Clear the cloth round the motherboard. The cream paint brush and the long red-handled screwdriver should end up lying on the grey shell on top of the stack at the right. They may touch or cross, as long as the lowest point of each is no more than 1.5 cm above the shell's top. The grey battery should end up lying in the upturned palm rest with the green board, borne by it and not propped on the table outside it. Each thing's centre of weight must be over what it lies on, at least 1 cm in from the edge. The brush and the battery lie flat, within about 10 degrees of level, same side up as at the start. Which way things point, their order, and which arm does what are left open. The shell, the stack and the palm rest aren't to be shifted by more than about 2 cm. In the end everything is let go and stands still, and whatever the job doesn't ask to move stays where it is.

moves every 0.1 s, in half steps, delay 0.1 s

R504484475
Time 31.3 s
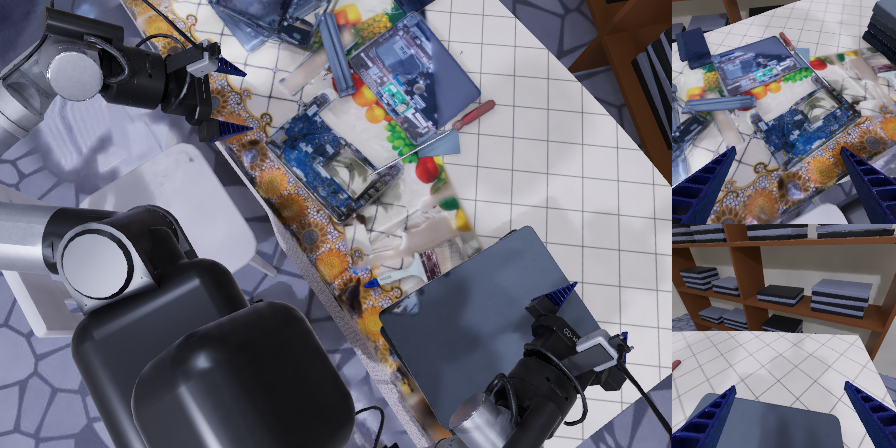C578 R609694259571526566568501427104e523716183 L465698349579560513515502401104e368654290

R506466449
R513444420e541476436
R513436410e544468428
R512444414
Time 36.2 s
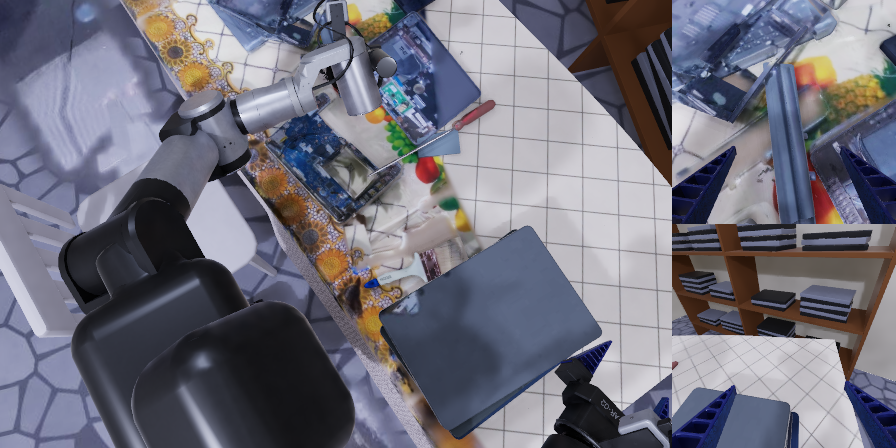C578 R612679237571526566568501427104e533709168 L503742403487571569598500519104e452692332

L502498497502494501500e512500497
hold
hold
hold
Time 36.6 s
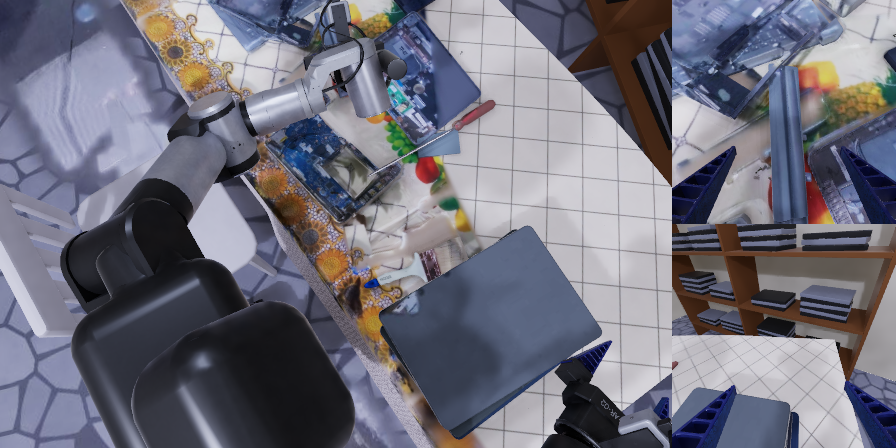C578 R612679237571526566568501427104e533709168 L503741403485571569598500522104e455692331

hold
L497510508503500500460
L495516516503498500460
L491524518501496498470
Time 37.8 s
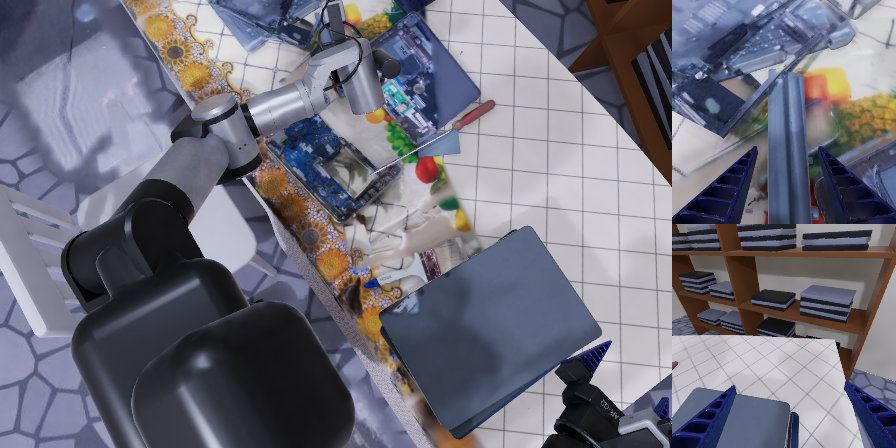C578 R612679237571526566568501427104e533709168 L501748410484569571597498525061e457692330

L498508509
L500508507
L500506507
L501506506
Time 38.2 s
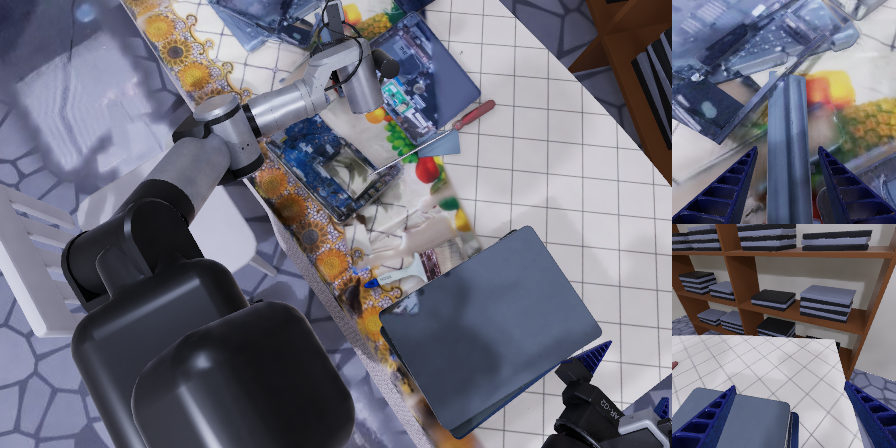C578 R612679237571526566568501427104e533709168 L501750412483568571597498525061e457692330

L501504506
L499504504501498498500
L499504504
L499506504
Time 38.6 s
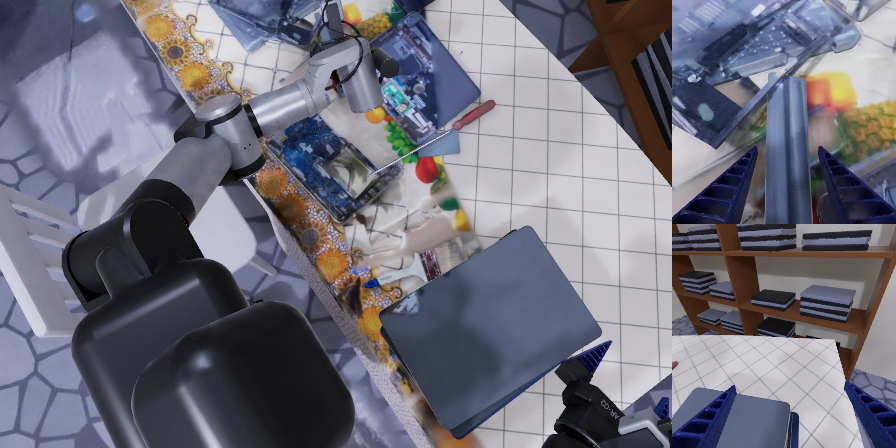C578 R612679237571526566568501427104e533709168 L500751413483568572597497526061e458692330

L501504506
L501504506
L501504506
L499506504503500500500
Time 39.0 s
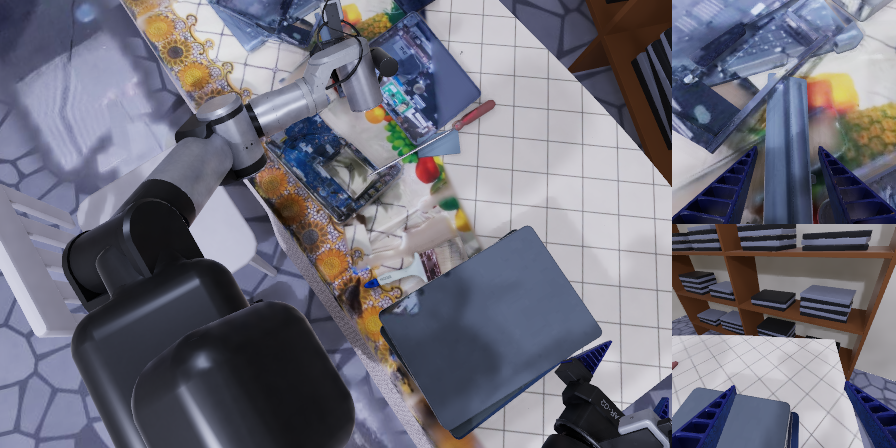C578 R612679237571526566568501427104e533709168 L500752414483568572596497526061e459692330

L499504504
L498506503
L498506503
L499504502500498500460
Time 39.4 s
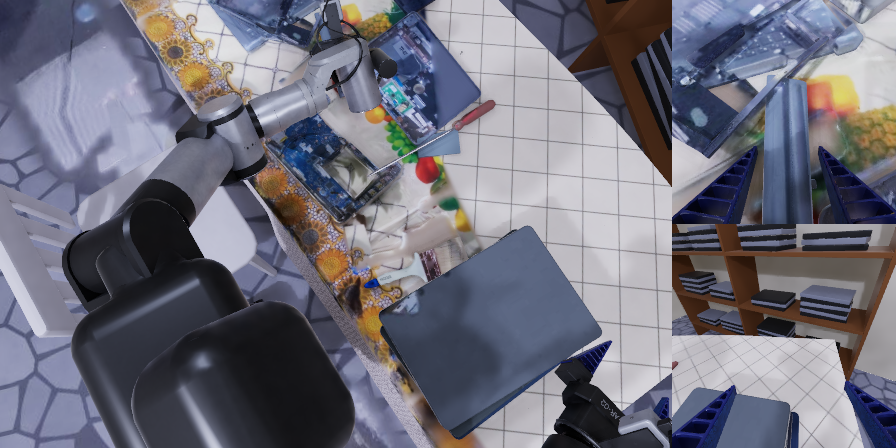C578 R612679237571526566568501427104e533709168 L500752415483567573597496526061e459692329

L502502501500498500460
L502500501500500500460
L500500500500500500460
L500500500500500500460
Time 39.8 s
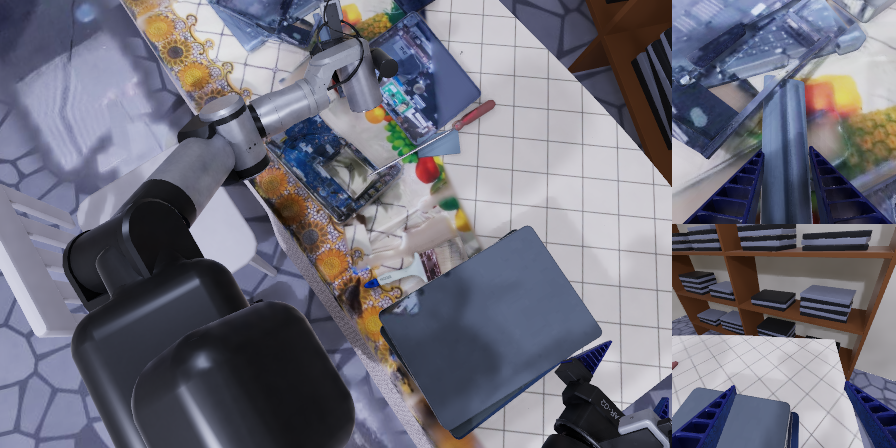C578 R612679237571526566568501427104e533709168 L500753415482567572596497527043e459692329

L500500500500500500460
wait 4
L504498491500510500490
L507498480500518500490
L508496479500522500490
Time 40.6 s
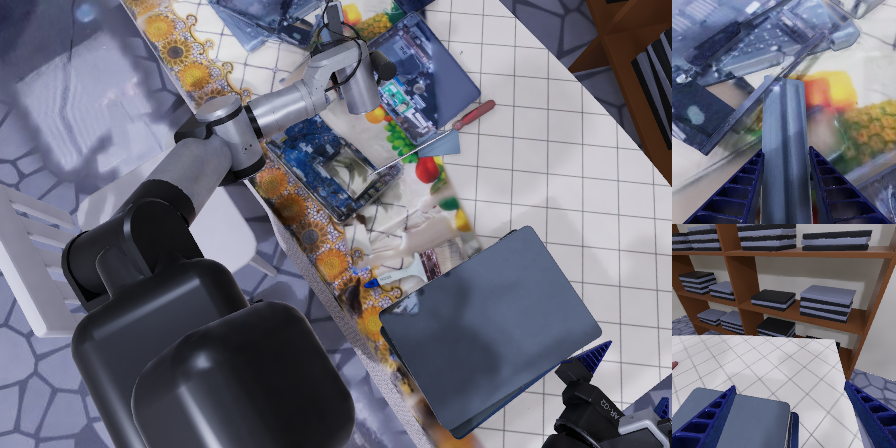C578 R612679237571526566568501427104e533709168 L501753413486567573597497522043e457693330

L513496477501524498490
L510490483501516498490
L508488486500510500490
L509468492501510498490
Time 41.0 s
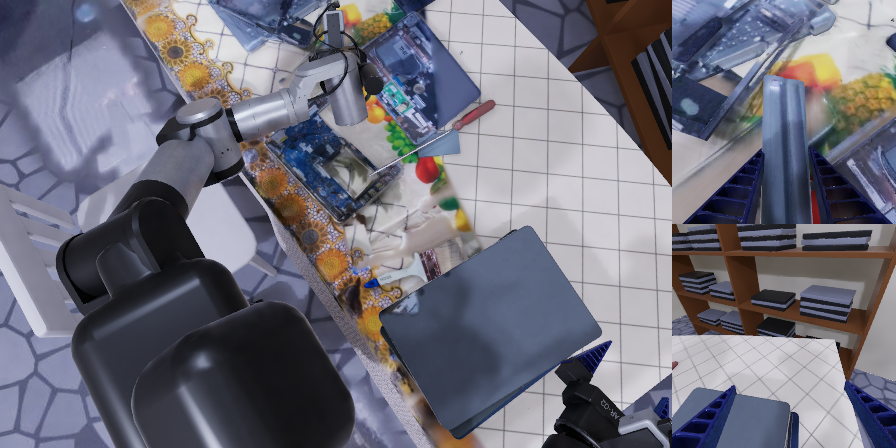C578 R612679237571526566568501427104e533709168 L503752408496567574600497508043e448696330

L507456490501510498490
L536442485501512498490
L568438476500516500490
L554456485501510498490
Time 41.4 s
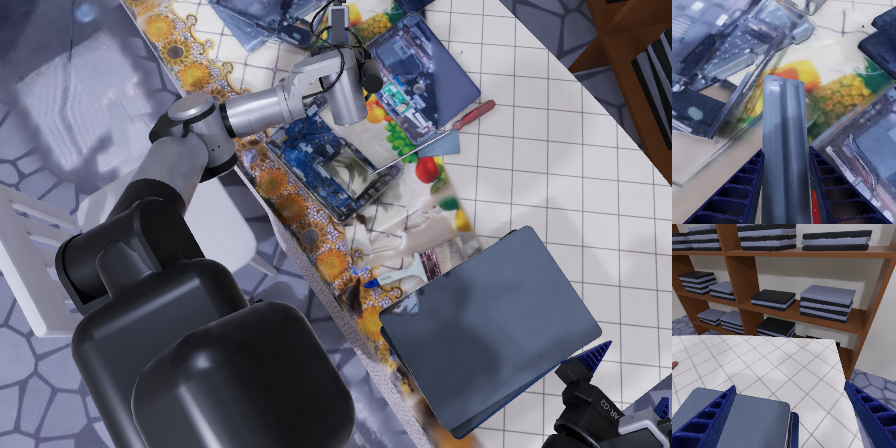C578 R612679237571526566568501427104e533709168 L507744406502567574600497500043e446694332

L519484494
hold
hold
hold
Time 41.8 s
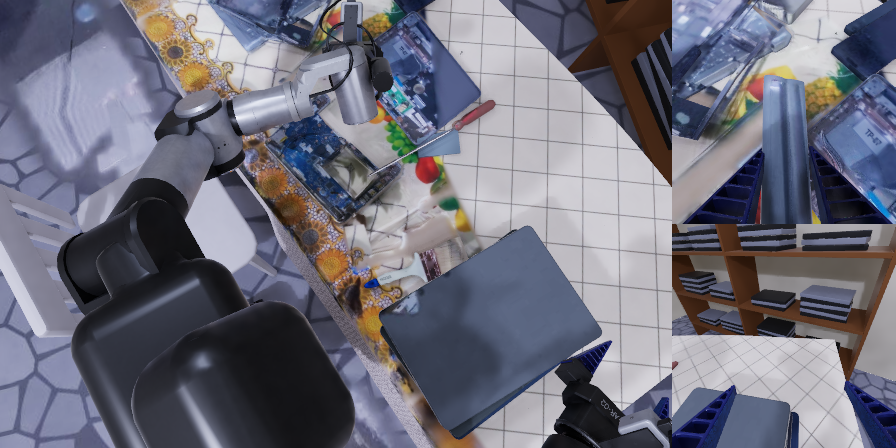C578 R612679237571526566568501427104e533709168 L512740404504567574600497497043e450693332

L509500502500500497490e506500499
L532504507498504496490e524500495
L564506508499506494490e550498487
L590506508499508492490e569494482
L606510500499512492490e578488476
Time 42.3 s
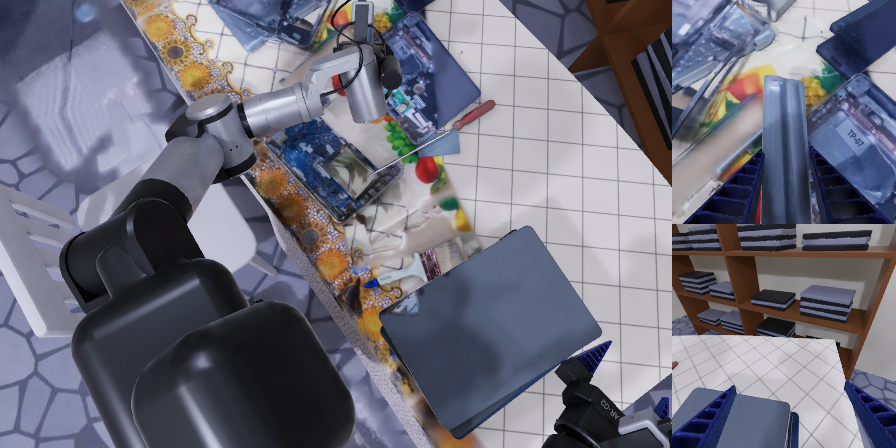C578 R612679237571526566568501427104e533709168 L521742405509567574600494494043e456693330

L607510491500514493490e580484470
L606508480501516496490e577480468
L595508474500516497490e570476468
L575502477500514500490e555478474
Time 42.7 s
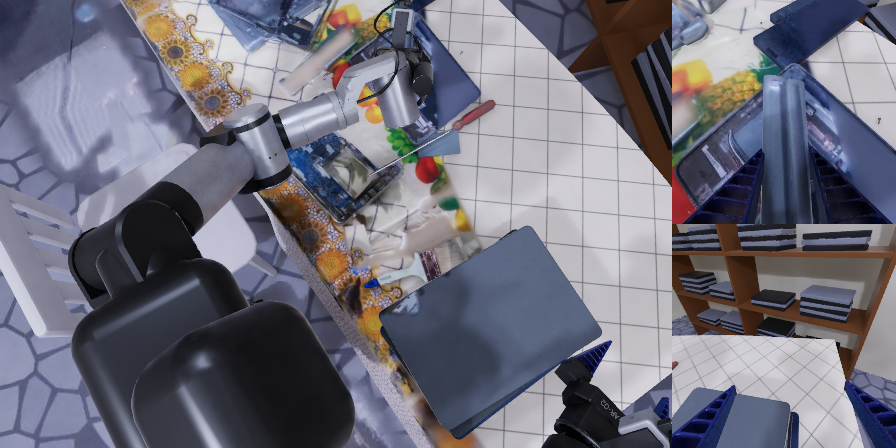C578 R612679237571526566568501427104e533709168 L545744402521566572598489481043e472690324

L545500484500508500490e533486483
L516498495e512494494
hold
hold
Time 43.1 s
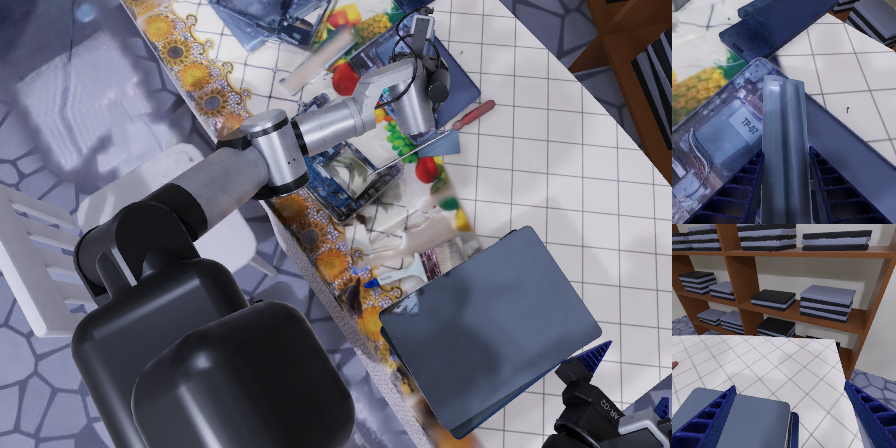C578 R612679237571526566568501427104e533709168 L551745399523567571597490478043e478687321

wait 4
L502500501
L502504501
L501506498
L501508498
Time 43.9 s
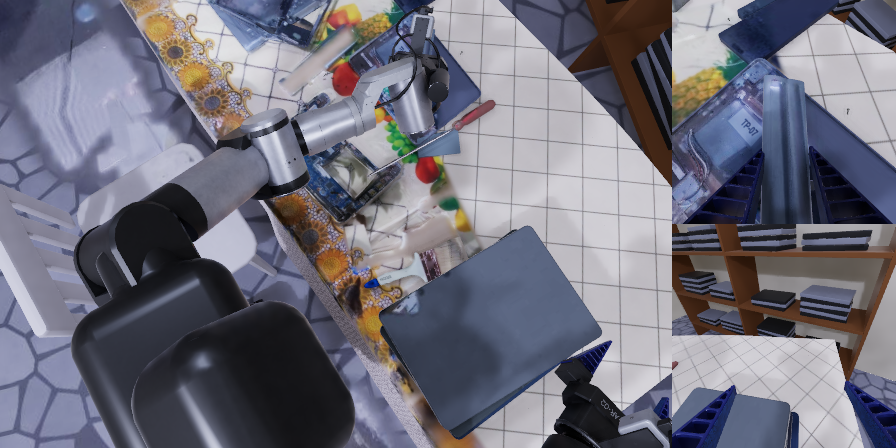C578 R612679237571526566568501427104e533709168 L551745400523566571597489478043e478687321

L501506498
L501504498
L501506498
L501508498
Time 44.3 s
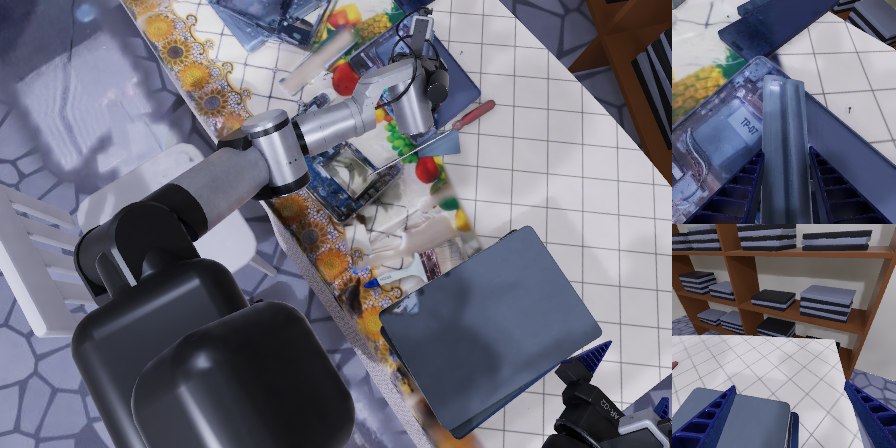C578 R612679237571526566568501427104e533709168 L551746400523566571597489478043e478687320

L501508498
L501506498
L502504497
L502506497
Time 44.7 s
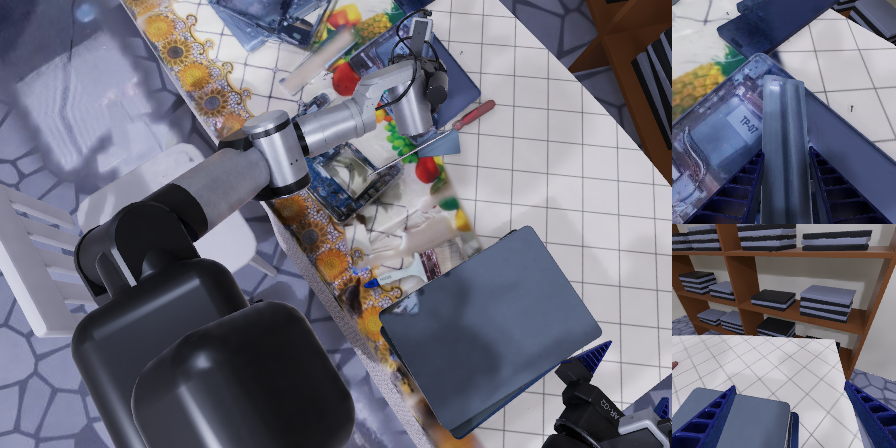C578 R612679237571526566568501427104e533709168 L551747400523566571597489478043e479687320

L501508498
L501508498
L501504498
L502504497
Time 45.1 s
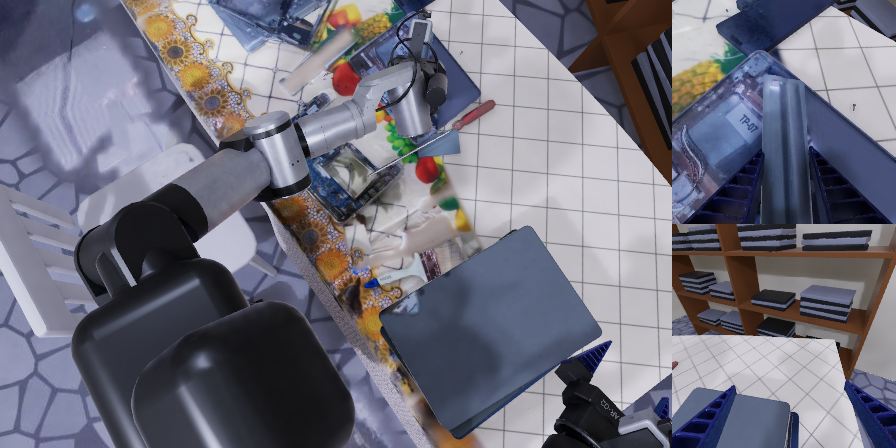C578 R612679237571526566568501427104e533709168 L551749400523567571597489478043e479687320

L501506498
L501508498
L501508498
L501506498
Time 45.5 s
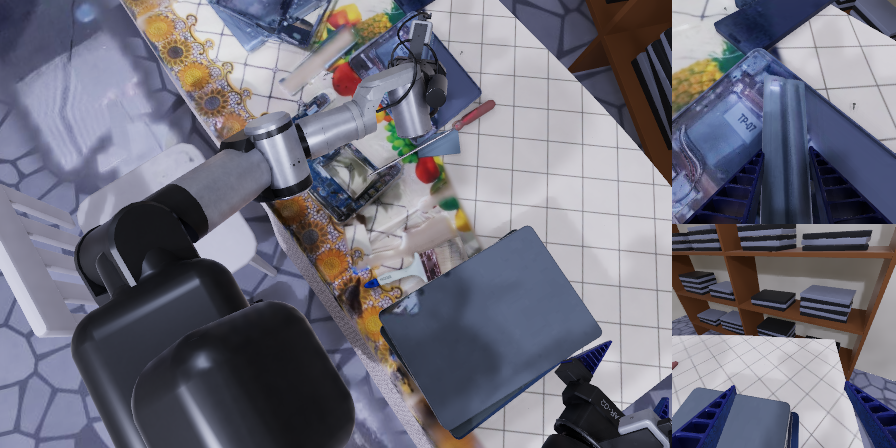C578 R612679237571526566568501427104e533709168 L551749400523566571597489478043e479687319

L500504497
hold
hold
L498504499
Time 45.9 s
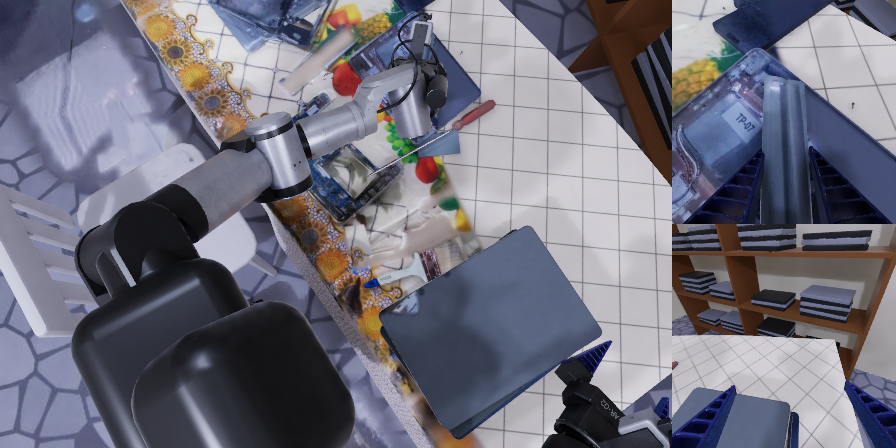C578 R612679237571526566568501427104e533709168 L551749400524566571597489478043e480687319

L498504499
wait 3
L498502499500500500517
L498502499500500500517
L500502500500500500515
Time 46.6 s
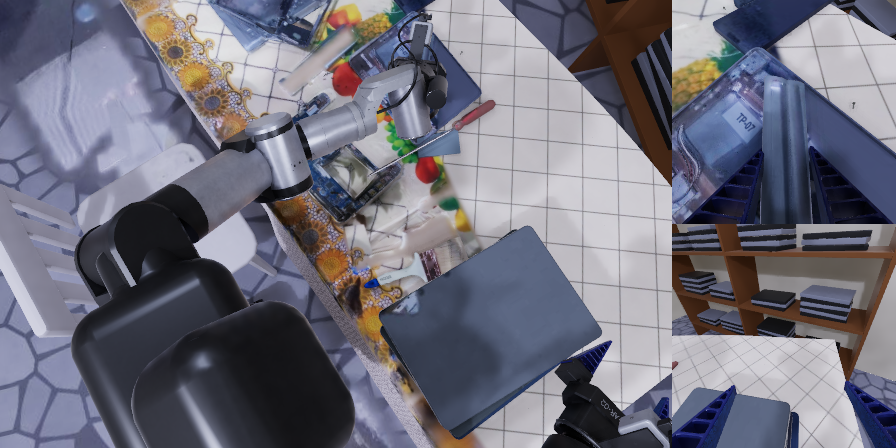C578 R612679237571526566568501427104e533709168 L551750400524566571597489478057e480687319

hold
hold
hold
hold
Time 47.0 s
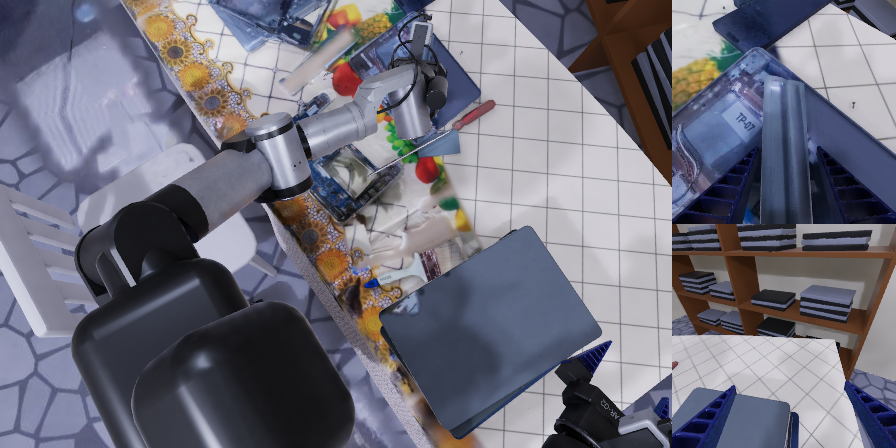C578 R612679237571526566568501427104e533709168 L551750400524566571597489478058e479688320

L500484493
L501466486
L515444476500514500479
L525432467500526503478
L527438468502524501487
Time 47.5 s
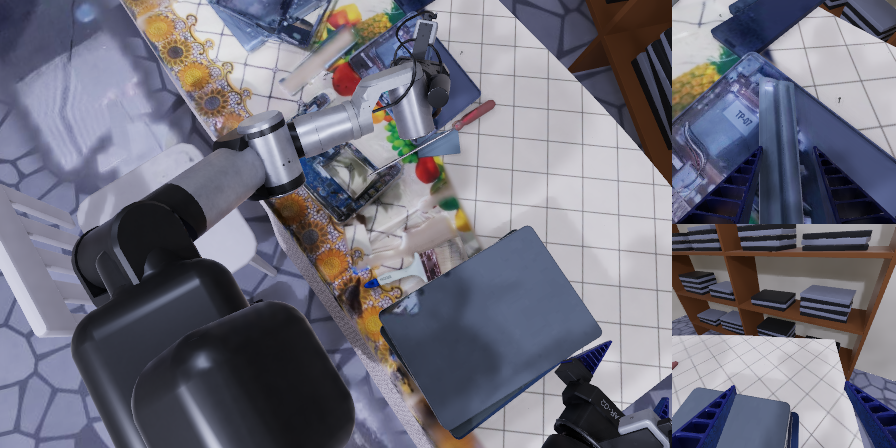C578 R612679237571526566568501427104e533709168 L552743395527567569596491472045e476689321

L530452470502520501500
L516476485500510500500
L506488499
L500494503
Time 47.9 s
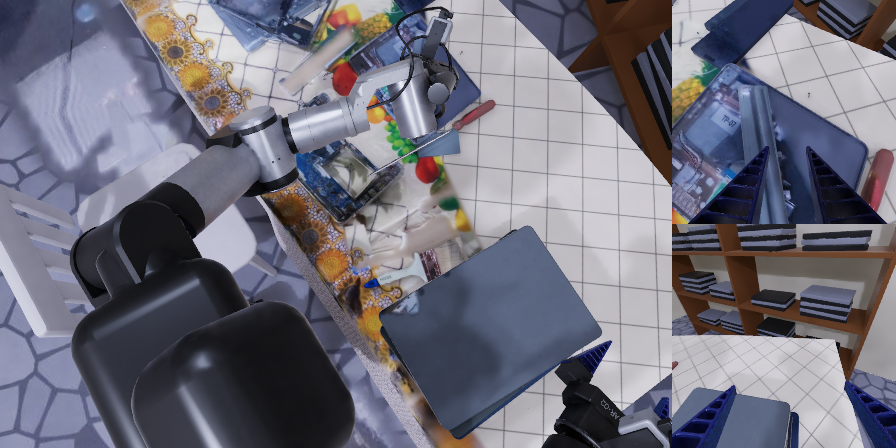C578 R612679237571526566568501427104e533709168 L557736390533567566592492461038e473689323

L500494503
L500496503
L500496503
L499496502
hold
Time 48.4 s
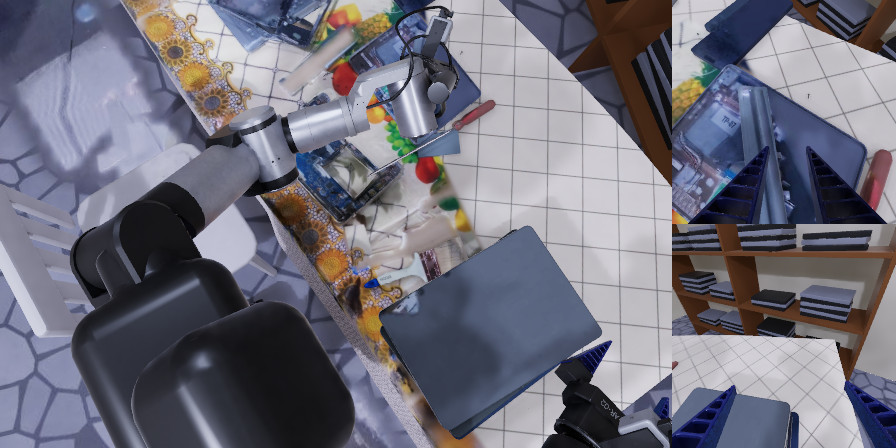C578 R612679237571526566568501427104e533709168 L557735390534567566592492461038e473689323

hold
hold
hold
L513506490500508503500e503498500
L543518463500530507500e506496499
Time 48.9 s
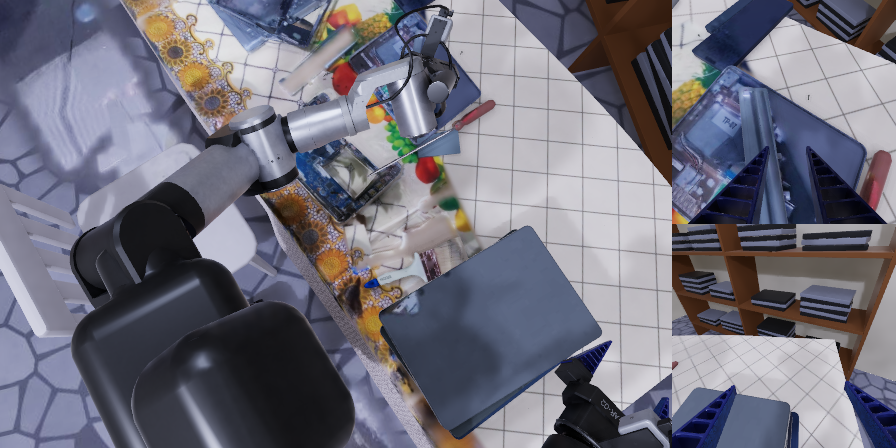C578 R612679237571526566568501427104e533709168 L557736390534568565591492460038e473689323

L576526430500554510500e507492500
L588530411503564510500e509488502
L579530409504564508500e509486502
L560524425505554506500e509488502
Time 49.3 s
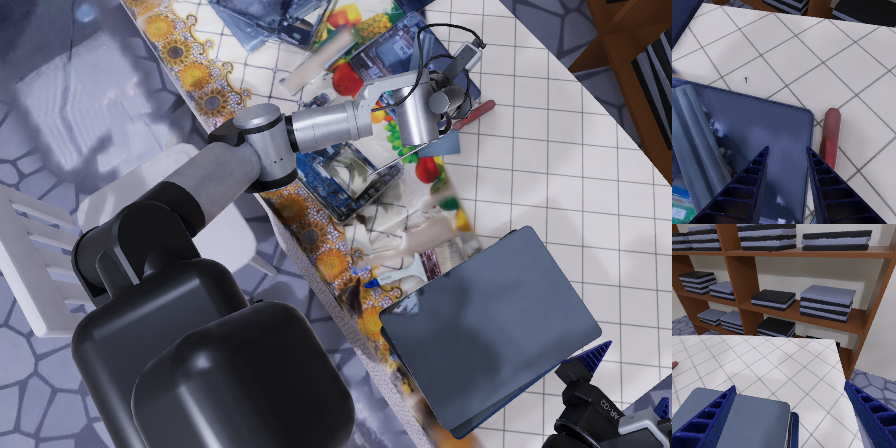C578 R612679237571526566568501427104e533709168 L574742372555571545566498424038e474688324

L534512455505532504500e506492502
L513504482502512501500e503496500
L504498498
hold
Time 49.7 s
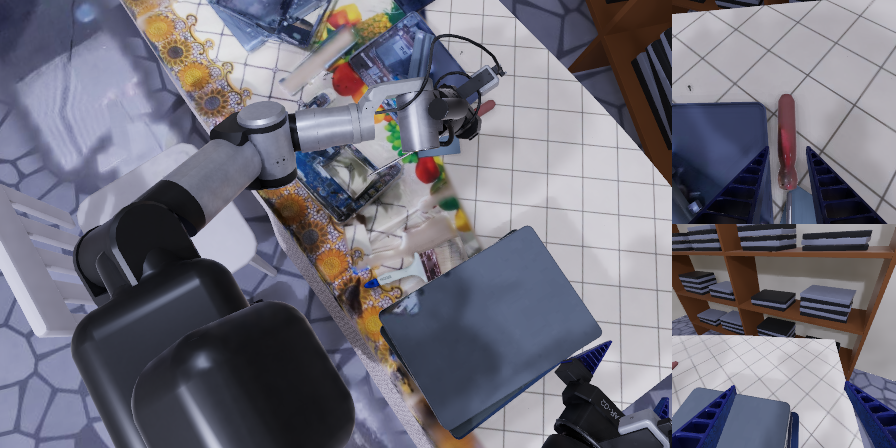C578 R612679237571526566568501427104e533709168 L578745366559571538555500416038e475687324

L503496500
L503496500
L503496500
L503496500
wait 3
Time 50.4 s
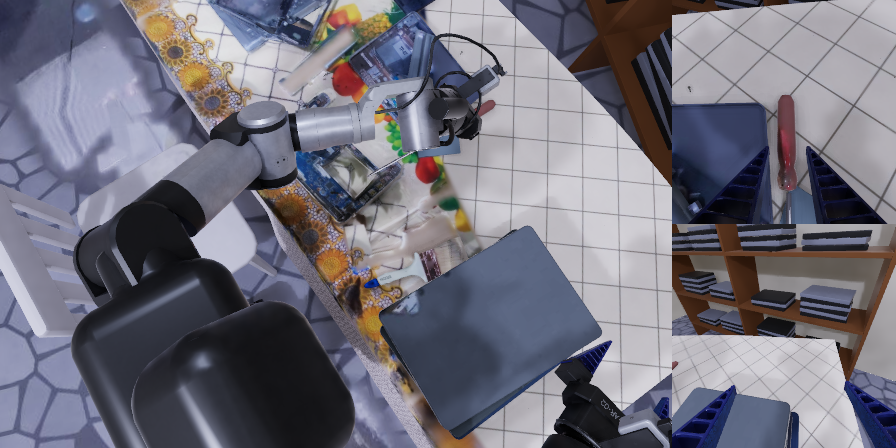C578 R612679237571526566568501427104e533709168 L578744366559571538554500416038e475687323

hold
L503506502502500501491
L503514502503498502491
L503520500503498502495
L501518498
L503516500
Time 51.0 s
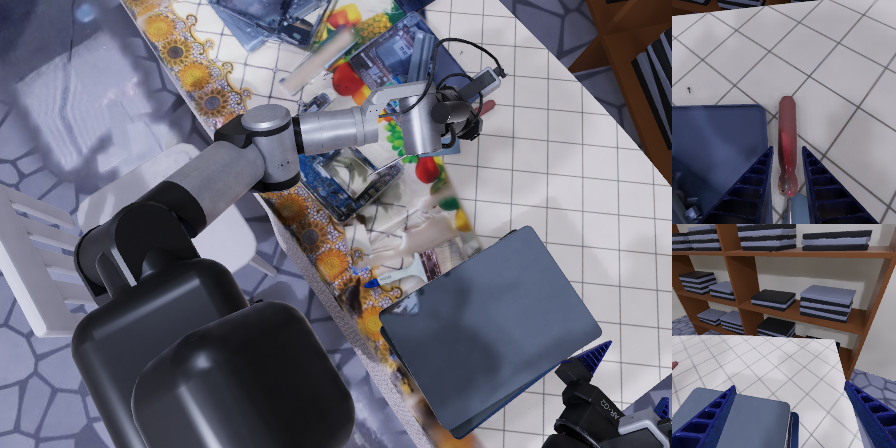C578 R612679237571526566568501427104e533709168 L579746367559570540555502417030e477687322

L503514500
L501514498502500501500
L501512498
L502514497500500503500
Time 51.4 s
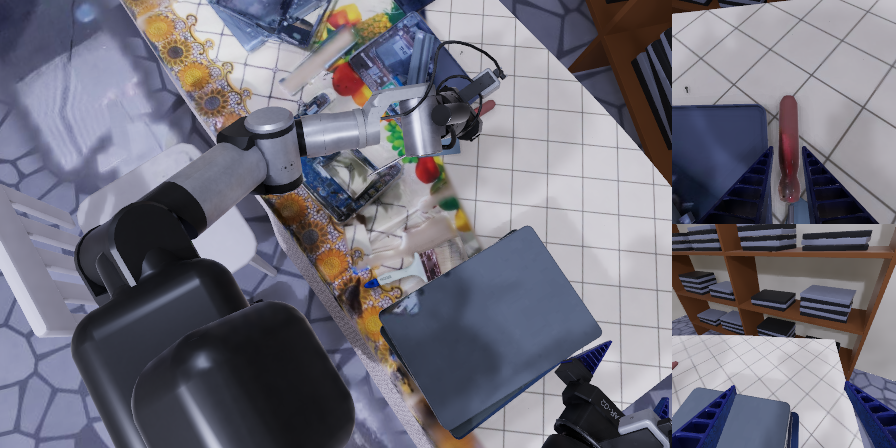C578 R612679237571526566568501427104e533709168 L579748367559570541555502417030e478687321

L501512498
L501510498
L501510498
L501510498502500501500
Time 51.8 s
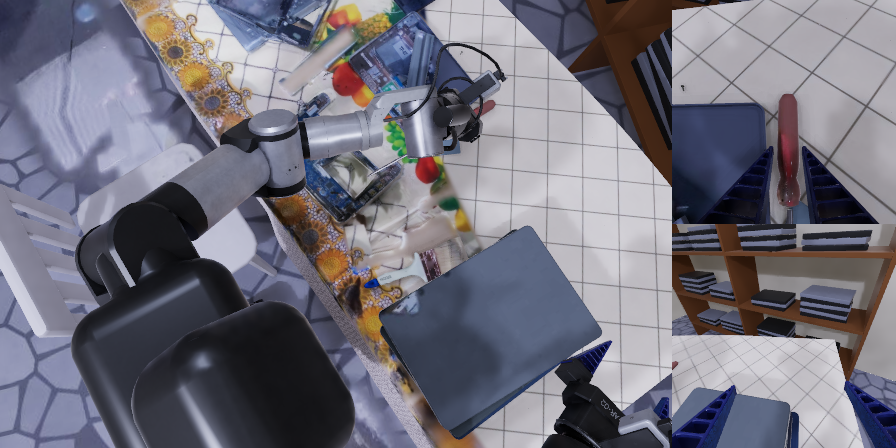C578 R612679237571526566568501427104e533709168 L580750368558570541555503417030e479687320

L500510497
L500510497
L501512498
L501512498500500503500
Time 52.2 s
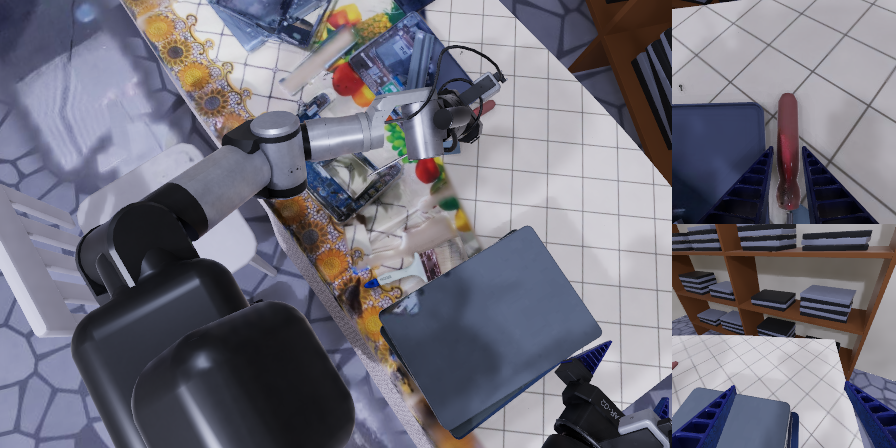C578 R612679237571526566568501427104e533709168 L580751368558570542556504417030e480686319

L501510498
L501510498502500501500
L500508497
L500506497502500501470
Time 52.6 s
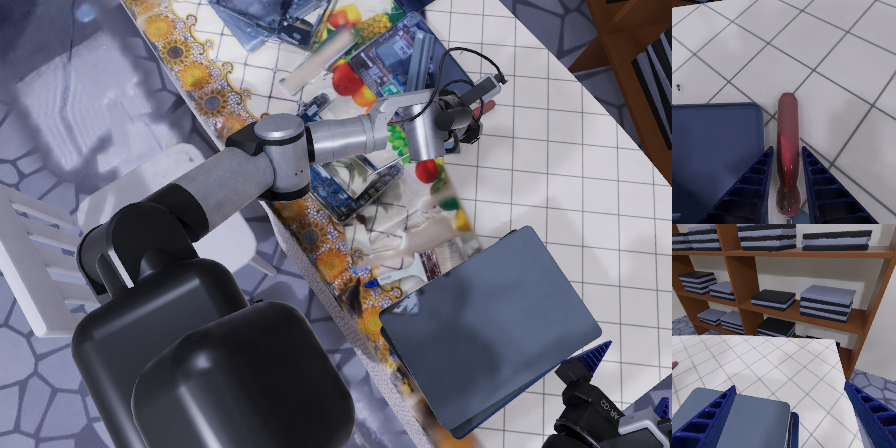C578 R612679237571526566568501427104e533709168 L580752368557570542556505417030e481686318

L500506497500500503470
L498506496499500502480
L498506496499500502480
L498506496500500500480
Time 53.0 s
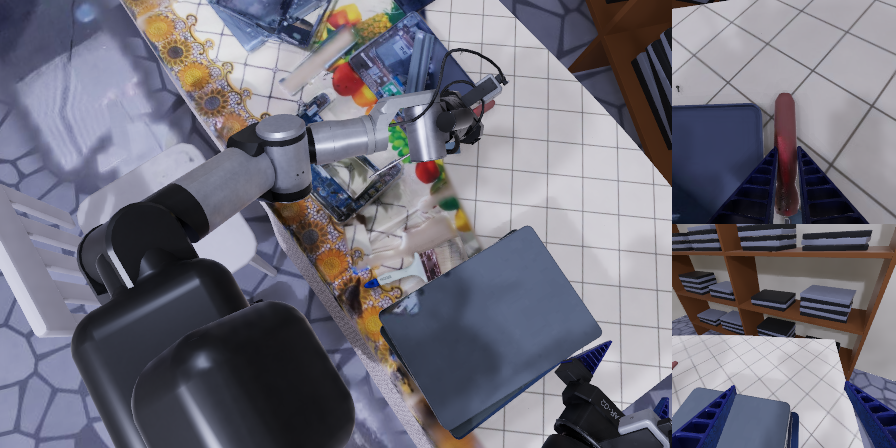C578 R612679237571526566568501427104e533709168 L581752368557570543555505417021e482686318

L496506499
L497506498
L497504498
L497504500
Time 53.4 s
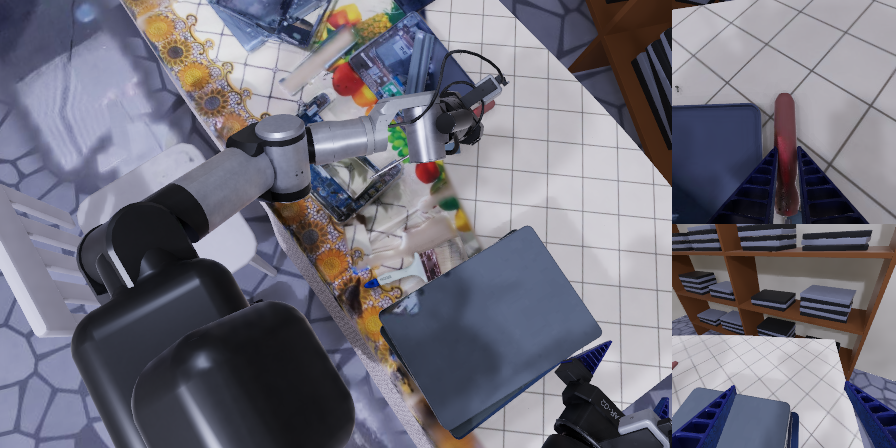C578 R612679237571526566568501427104e533709168 L581752368557570543555505417021e481686318

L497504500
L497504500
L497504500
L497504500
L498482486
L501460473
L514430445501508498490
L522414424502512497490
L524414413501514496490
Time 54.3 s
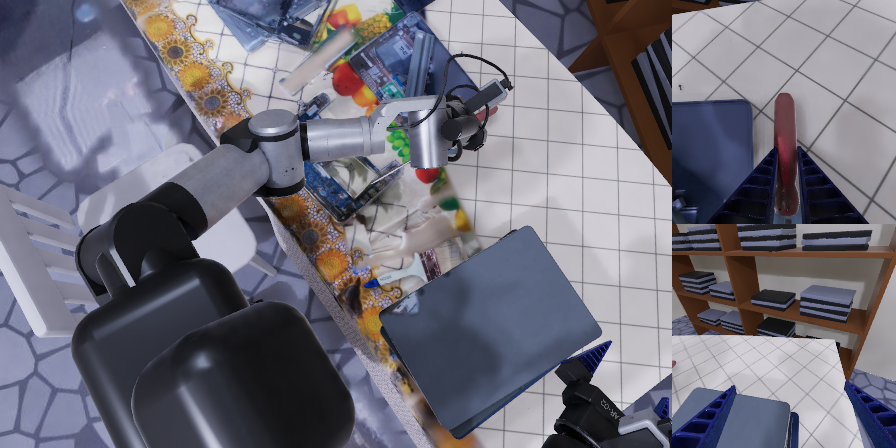C578 R612679237571526566568501427104e533709168 L581742358557571541553506415021e479686321

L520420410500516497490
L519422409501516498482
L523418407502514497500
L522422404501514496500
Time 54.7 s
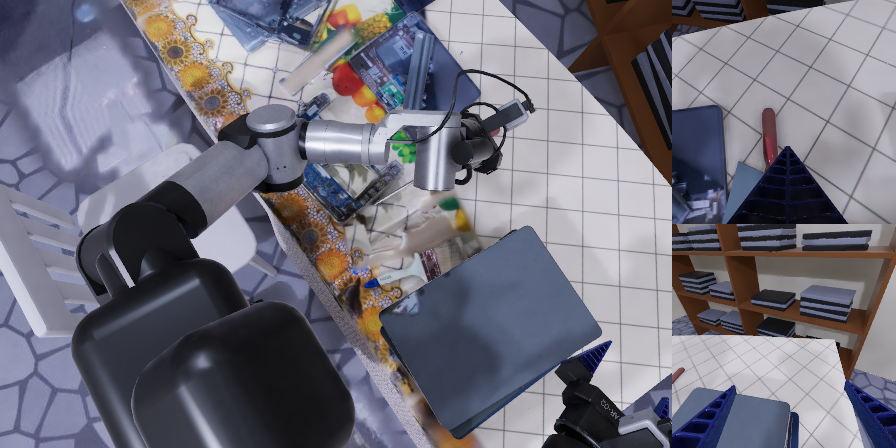C578 R612679237571526566568501427104e533709168 L584728339560572535544506411000e479685321

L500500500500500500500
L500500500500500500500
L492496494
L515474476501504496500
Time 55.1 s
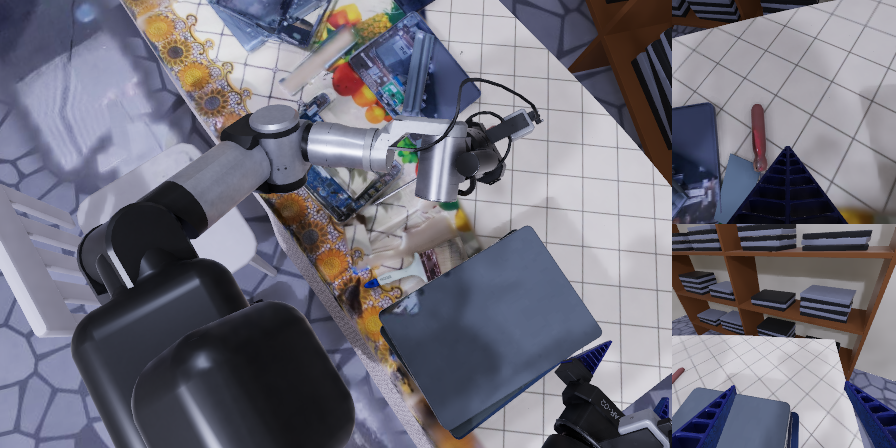C578 R612679237571526566568501427104e533709168 L584725334561572533542506409000e480684321

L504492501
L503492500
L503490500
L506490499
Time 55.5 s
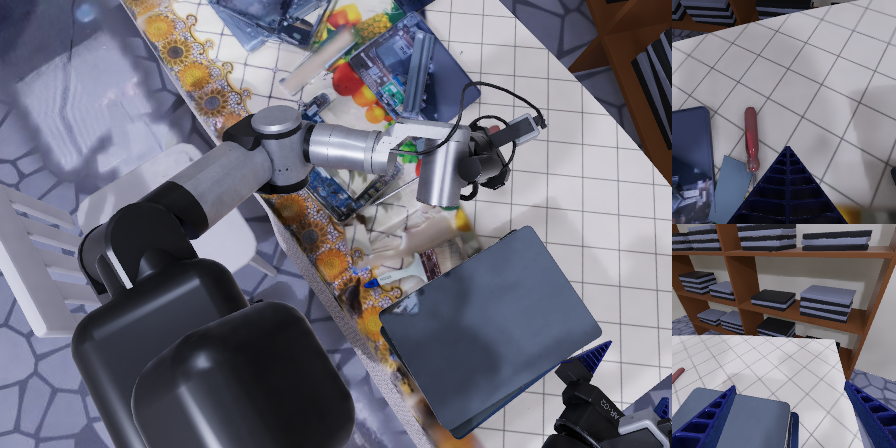C578 R612679237571526566568501427104e533709168 L584725334561572533542506410000e481684320

L504494501
L502496501
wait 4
L497508508498498499537
L495518516498496499537
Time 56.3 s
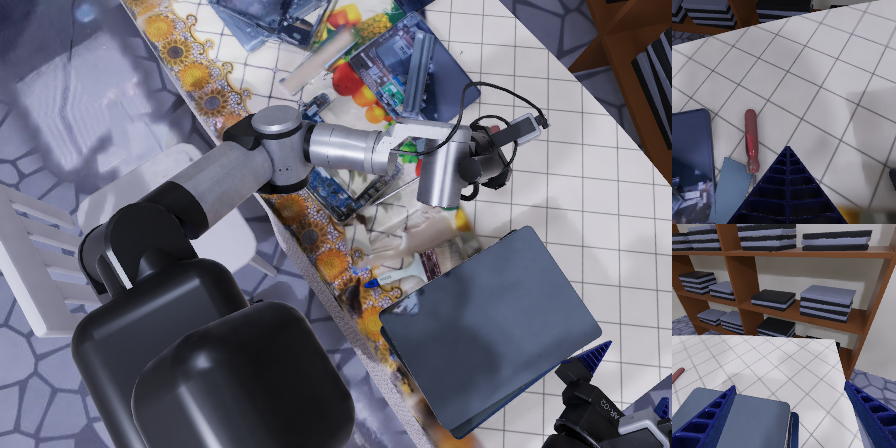C578 R612679237571526566568501427104e533709168 L585725334562571533543505410010e480684321

L492524521498496499527
L490524523498496499508
L492520517
L492520517498494499500
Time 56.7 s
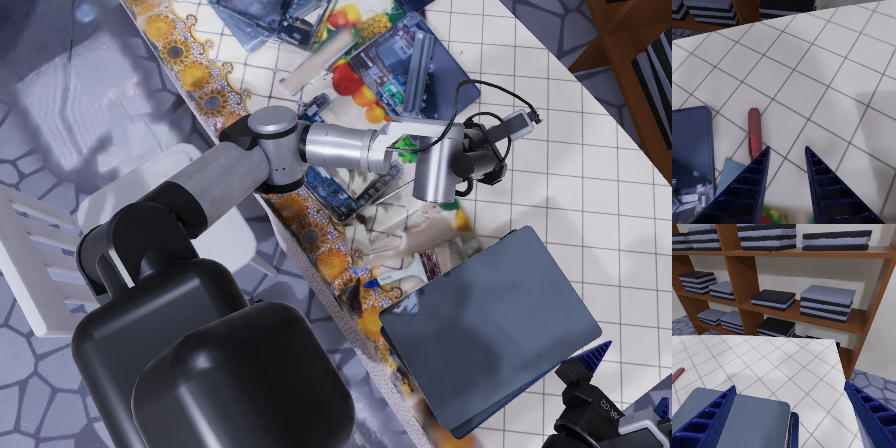C578 R612679237571526566568501427104e533709168 L584729338561571534545504411036e479686321

L491520518498494499500
L490526520500494500500
L490524523498494499500
L492520514
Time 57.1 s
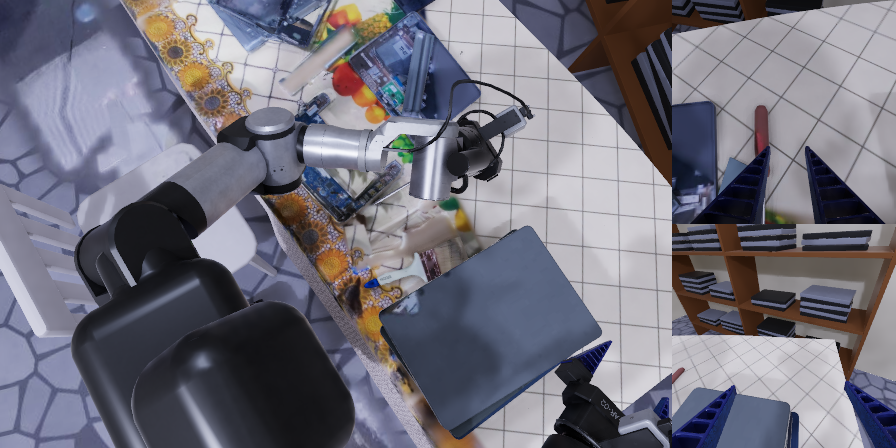C578 R612679237571526566568501427104e533709168 L583732341561570536548503412036e477687321

L492518514
L494518515498496499500
L491522518
L492520517500496500500
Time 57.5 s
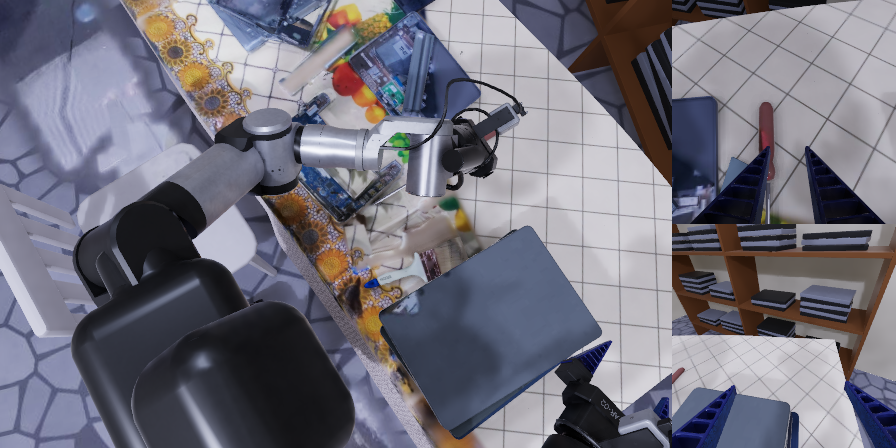C578 R612679237571526566568501427104e533709168 L582736344561570536550501413036e476689321

L494516515
L493516512500496500500
L493512510
L494512508497498500500
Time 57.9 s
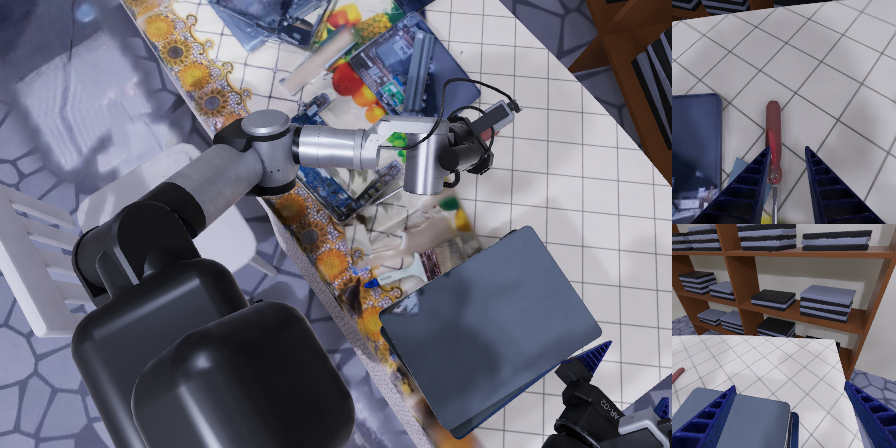C578 R612679237571526566568501427104e533709168 L581738346561570538552502415036e475690321

L497512508
L494512511500496500500
L494512508
L495512504
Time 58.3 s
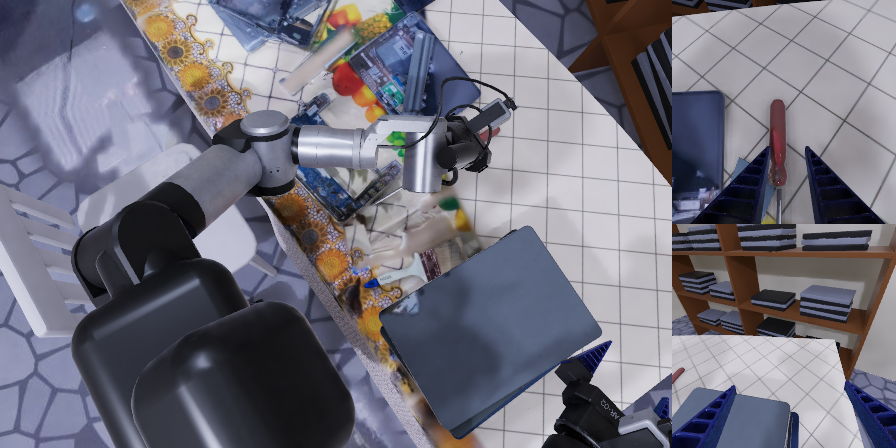C578 R612679237571526566568501427104e533709168 L580740348560570539553501415036e475690321

L496510505
L495510506
L495510506499498502500
L495510506
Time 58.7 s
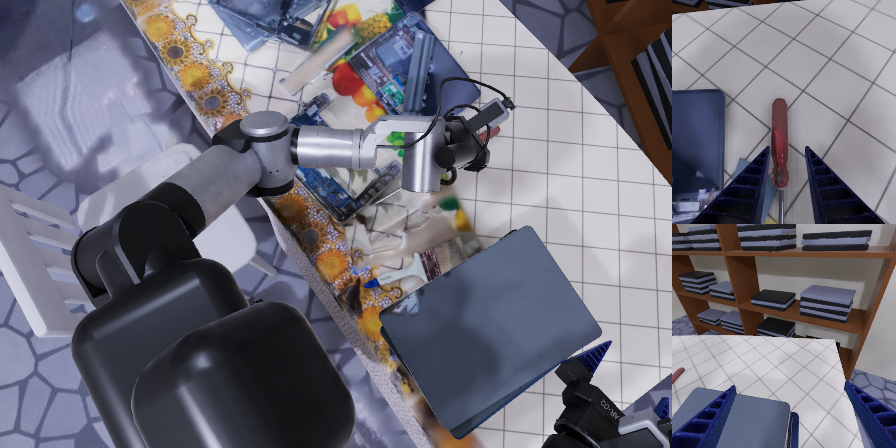C578 R612679237571526566568501427104e533709168 L580741349560570539554501416036e474690321

L496508505
L499506502
L498508503498498499500
L495510504
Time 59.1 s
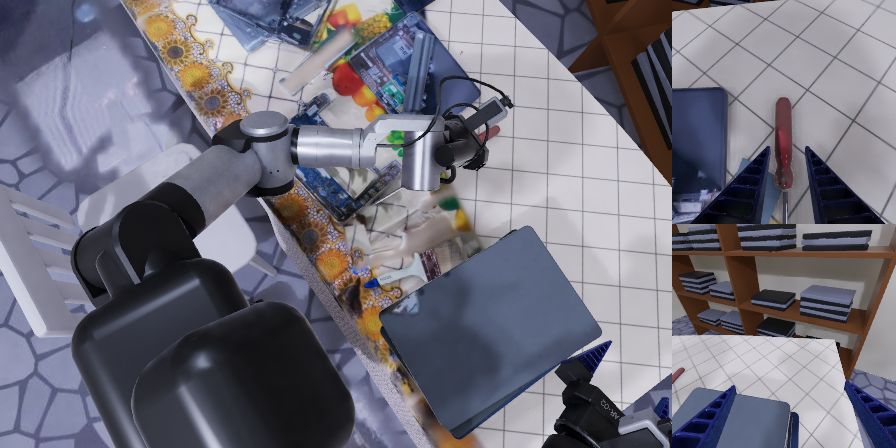C578 R612679237571526566568501427104e533709168 L580742350560570539555500416036e474691321

L495510504
L496508505
L498508506
L496506505
